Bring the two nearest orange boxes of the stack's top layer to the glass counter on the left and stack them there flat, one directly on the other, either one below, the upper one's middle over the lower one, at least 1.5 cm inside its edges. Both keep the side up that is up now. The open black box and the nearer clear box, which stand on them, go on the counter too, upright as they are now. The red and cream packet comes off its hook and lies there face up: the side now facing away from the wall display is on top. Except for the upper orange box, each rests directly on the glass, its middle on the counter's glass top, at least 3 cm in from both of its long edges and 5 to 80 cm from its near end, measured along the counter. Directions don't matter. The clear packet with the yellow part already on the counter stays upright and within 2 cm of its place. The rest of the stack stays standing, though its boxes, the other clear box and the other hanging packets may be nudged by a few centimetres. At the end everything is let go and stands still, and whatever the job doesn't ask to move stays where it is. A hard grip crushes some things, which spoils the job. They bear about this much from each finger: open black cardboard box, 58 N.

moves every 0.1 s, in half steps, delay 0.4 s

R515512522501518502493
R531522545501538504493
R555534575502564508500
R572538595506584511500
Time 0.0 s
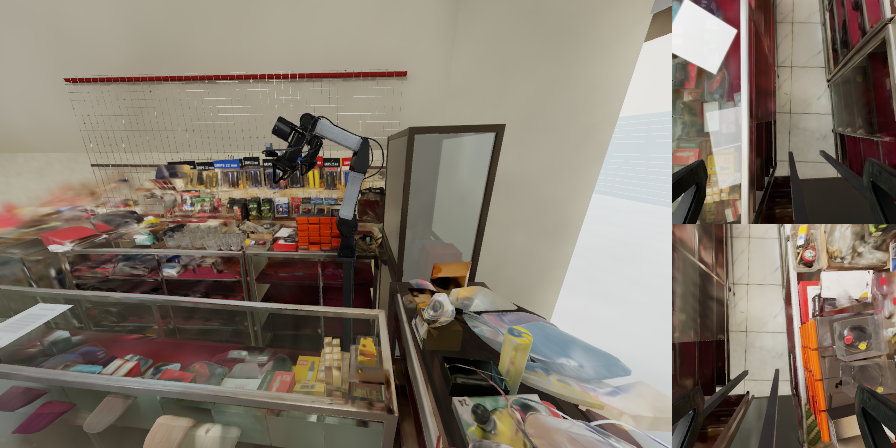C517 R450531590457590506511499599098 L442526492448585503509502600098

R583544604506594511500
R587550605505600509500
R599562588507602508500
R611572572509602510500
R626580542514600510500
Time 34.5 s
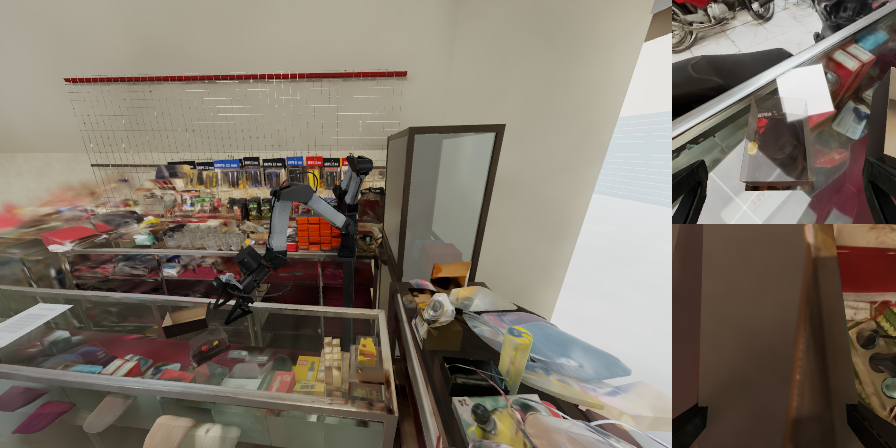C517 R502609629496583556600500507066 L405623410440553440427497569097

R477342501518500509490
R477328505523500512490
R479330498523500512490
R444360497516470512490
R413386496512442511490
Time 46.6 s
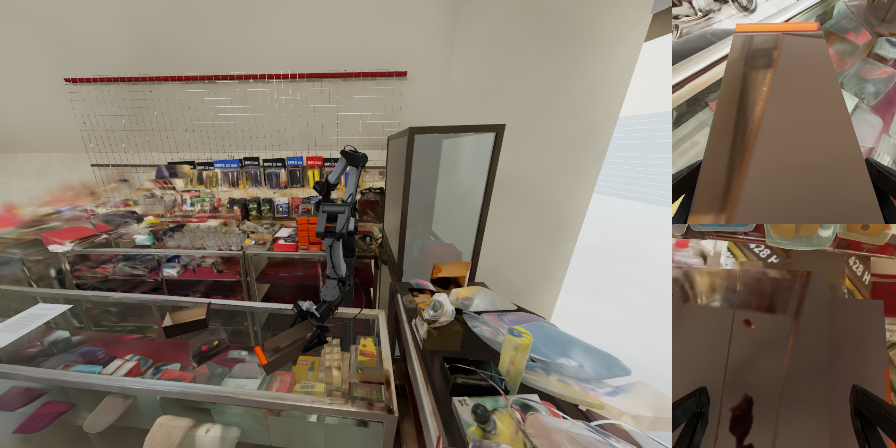C517 R478602634497580559600499507091 L467643404430552450440495580097

R534518483491492497500 L517442515
R525500500494492495500 L527404521
R514480517496492495500 L535376512490502503500
R504496501500492494500 L533384511489502504500
R495516483503494495500 L525400513489504504500
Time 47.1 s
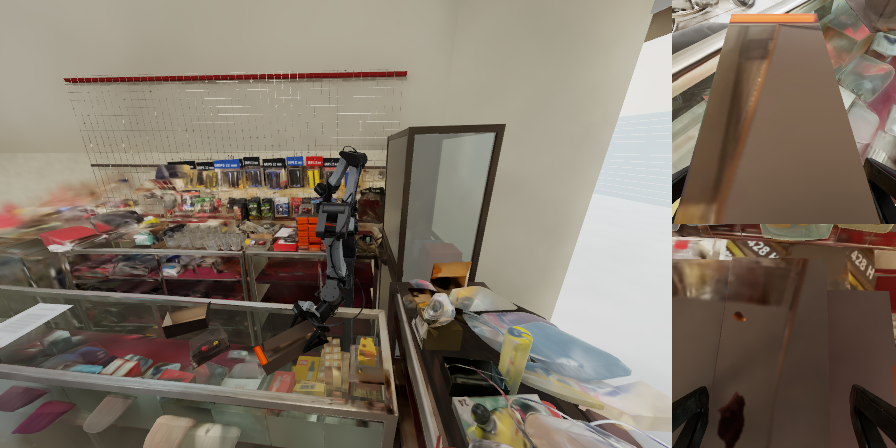C517 R480603633494579561600504506091 L468643407431555453440492579097

R491526471503496497500 L512440513493504504500
R499538463 L507464508495504504500
R507522481501504497500 L502482506497504503500
R512508498504508499500 L502484506
R510500505504508501500 L503482503
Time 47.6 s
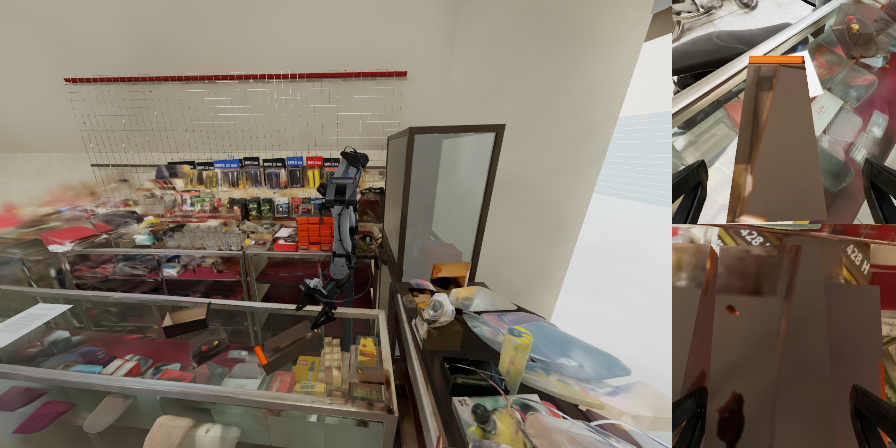C517 R481606631495581558600500510091 L474624409431553451439494579097

R508500504504504501500 L503482503
R506502500 L501486502
R504500501 L499492503
R503500501
R503498503
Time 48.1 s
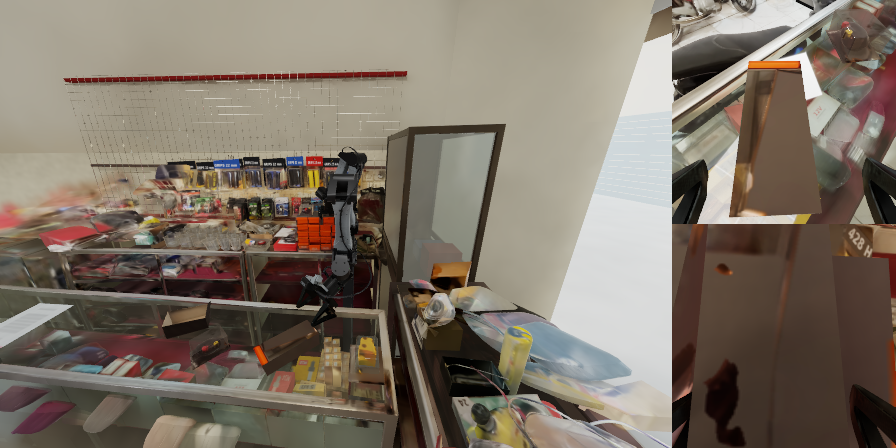C517 R482609629496581558600499508091 L474623410430553451440494579097

R503500503
R503500501
hold
hold
R502500499499500498492
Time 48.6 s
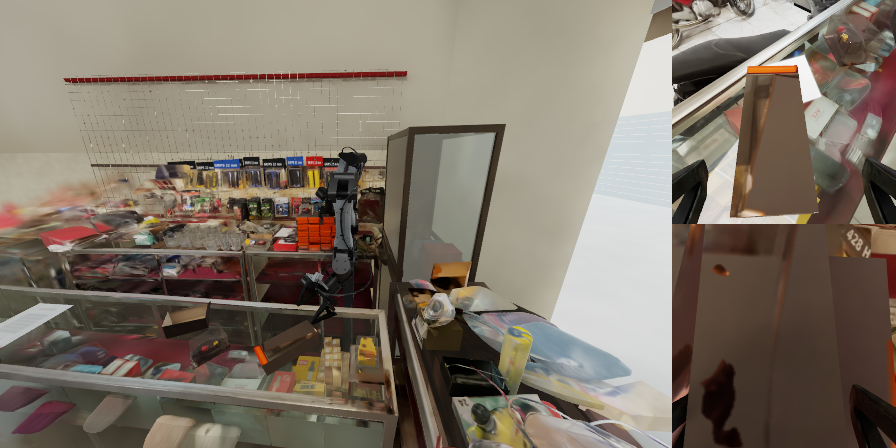C517 R482609629496581559600499507091 L474622410430552451440494580097

R500500500499500498492
R500500500500500500483
R500500500500500500483
R502500499499500498483
R499500498498500501483
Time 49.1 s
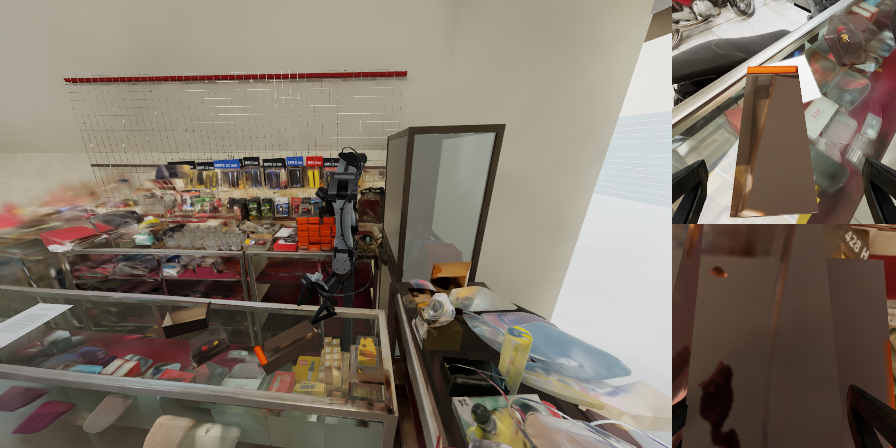C517 R482609629497581559600499507084 L474622411430552451440494580097

R500500500500500500483
R500500500500500500483
R500500500500500500492
R500500500500500500492
R487456493501498502492
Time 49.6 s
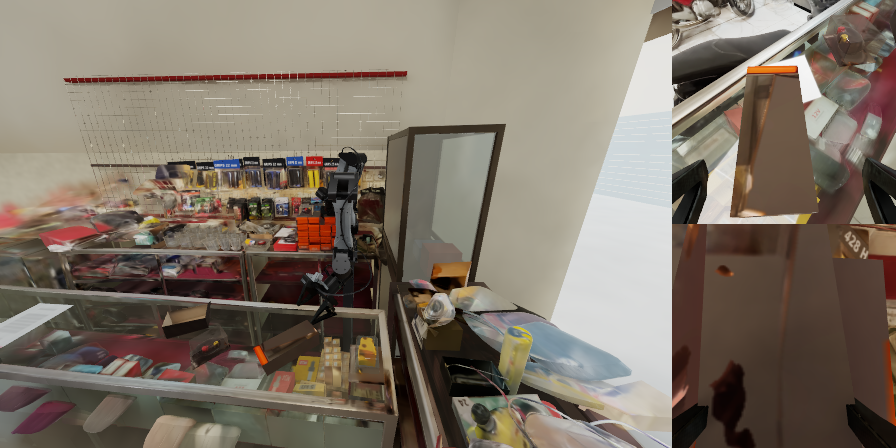C517 R483609629497581559600499507066 L474622411430552451440494580097

R475410487504496505490
R468370485507496510490
R460348492512500519490
R457334497517500522490
R462334493517498522490
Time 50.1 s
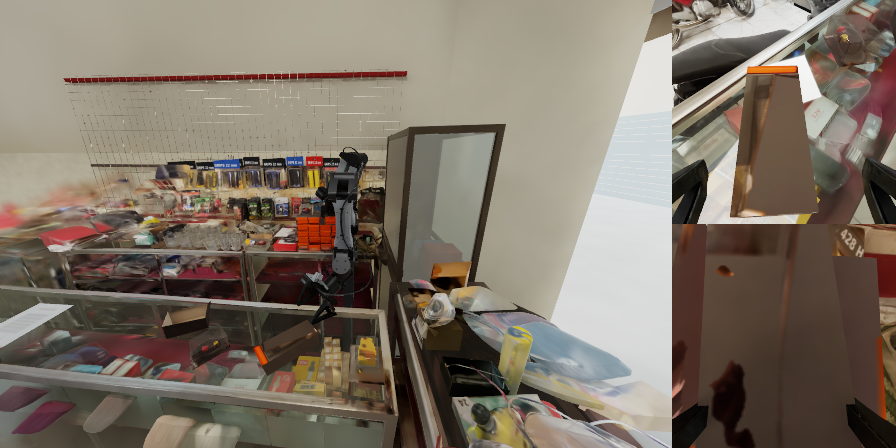C517 R485606625501583555599493508066 L474622411430552451440494580097

R446358500515470522490
R425376507514444525490
R424428505508420512490 L483484526498516501500
R427468502504406501490 L464470558498532501500
R425480494505394496490 L436448596496554501500
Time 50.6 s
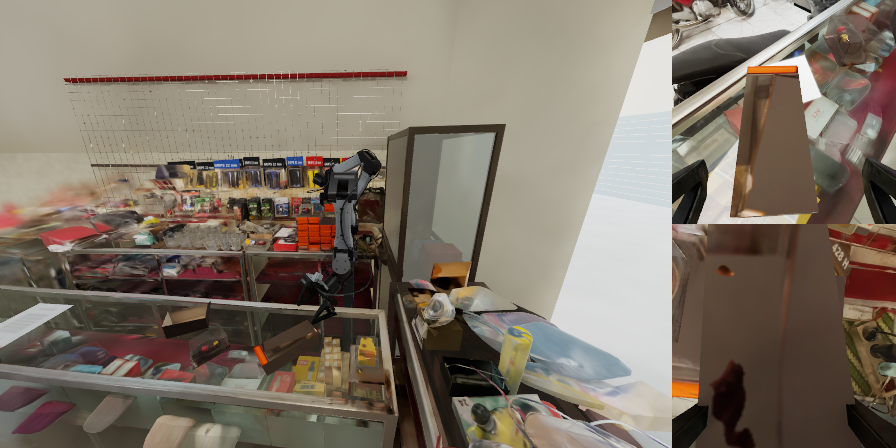C517 R481581619495583556599497514066 L474622411430552451440494580097

R418480486503384497490 L414434621493572504500
R414482473504378501490 L398424637489584506500
R407472464504374507490 L399420639486588509500
R401460453507374517490 L402420642485588511500
R402460443509374520490 L403422639485586513500
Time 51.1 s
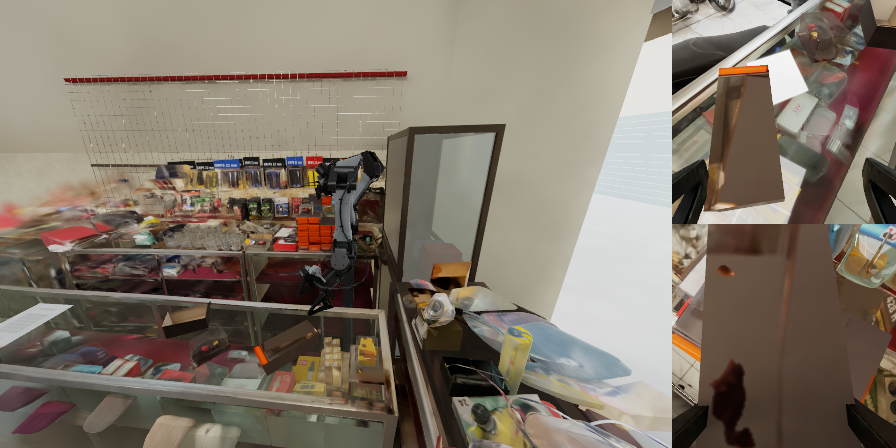C517 R470576619467583545580499560066 L468616423423554468456491589097

R411468425507374523490 L407422636484588516500
R419476414505376523490 L411420631484590516500
R425482400503378524490 L421424636486594517500
R425486387502378527490 L429428640487598519500
R429490375500380527490 L442440644488602523500
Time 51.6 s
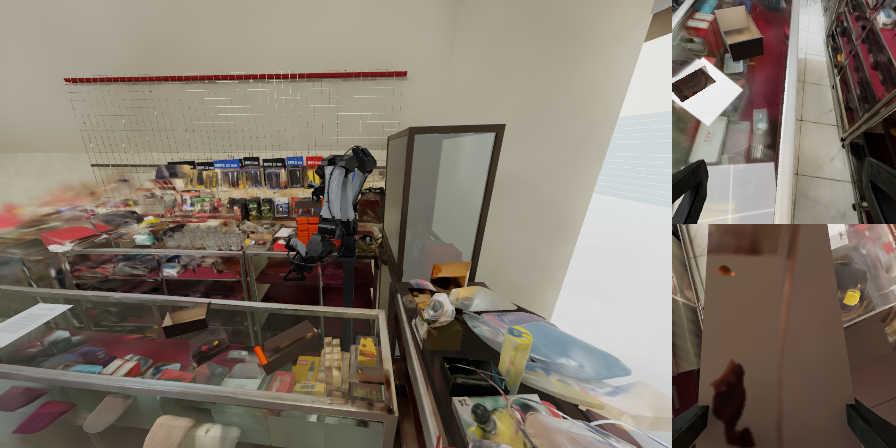C517 R460580609451586509523503597066 L451602453417553516512489599097

R434496370498382528490 L453448645491604524500
R440500368496384528490 L466466645495604523500
R442504367494386527490 L474474644496604522500
R443504367491390526490 L479482647499602523500
R443506367489392524490 L484488650501600523500
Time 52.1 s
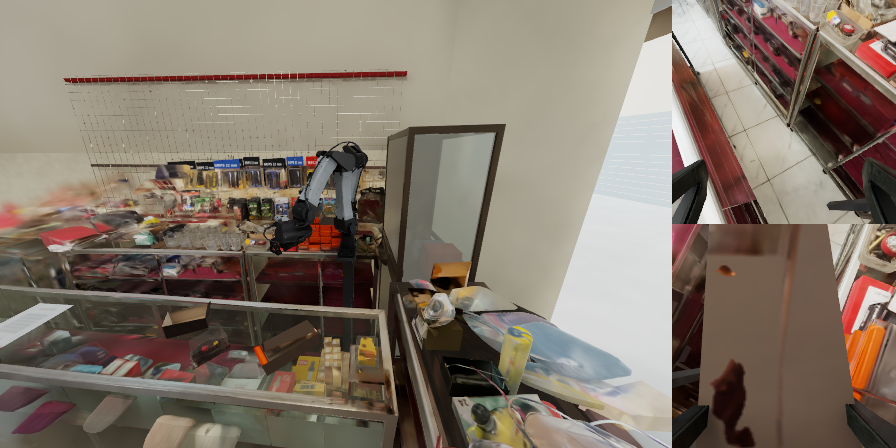C517 R453587587459586470451507587066 L441590483444551565570489570097

R450500388487408525490 L491502626502582518500
R455494409484426524490 L496512602501564516500
R465482442486454521490 L497514558501536510500
R470474463486474521490 L496510528501518504500
R476470476485488517490 L495508510500508500500
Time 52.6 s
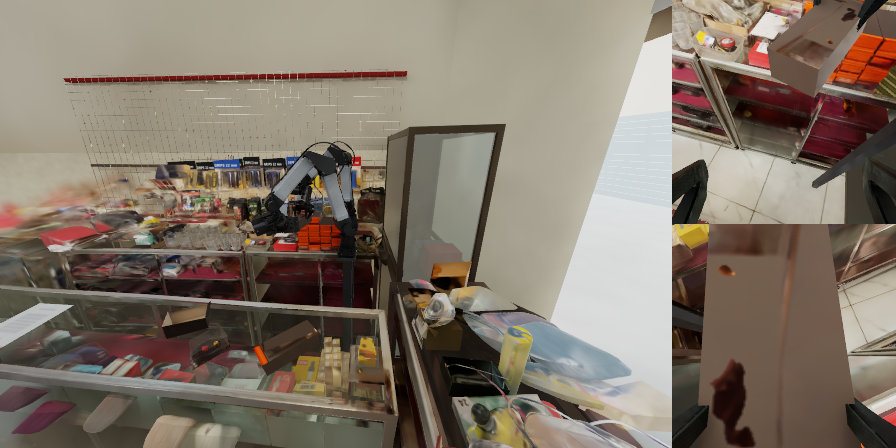C517 R447595563489585448406509534066 L438585513495548587599493509097

R477472480485492513490 L494506506
R476470478485494513490 L494506506
R477472480485496513490 L494506508
R483476480487496511490 L498506507
R488482483488498508490 L500504506
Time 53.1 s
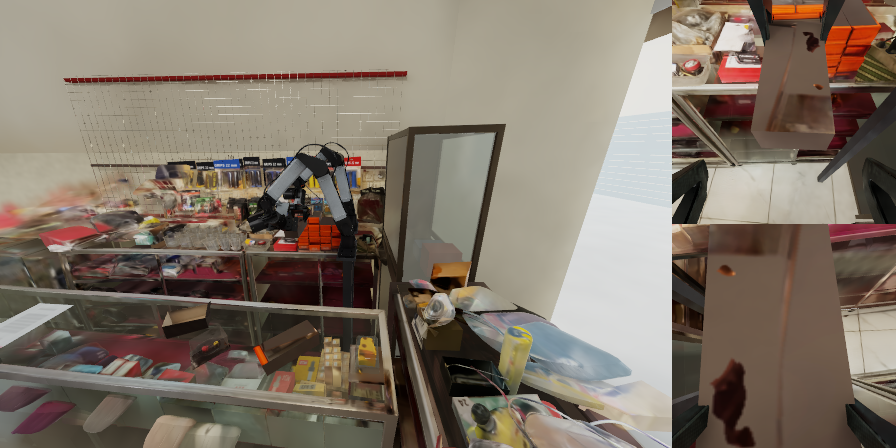C517 R446597559495584446401505516066 L438586519505549587600499495097

R490486488491498505490
R494492494
R497496499
hold
hold
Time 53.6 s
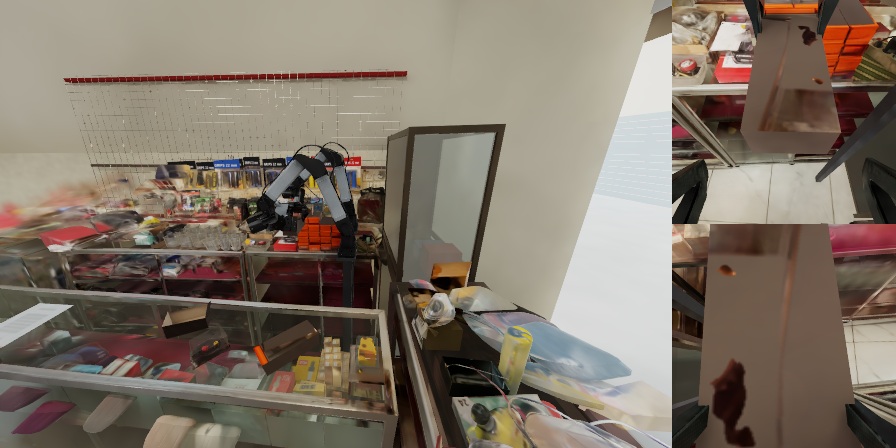C517 R444594557493580441401502514066 L438587520507549587600498493097

R503504501
R503504501
R503504501
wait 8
L509510537504502499500
L521520573506504498500
L532524597506506492500
L539518599505502484500
L530504583504496486500
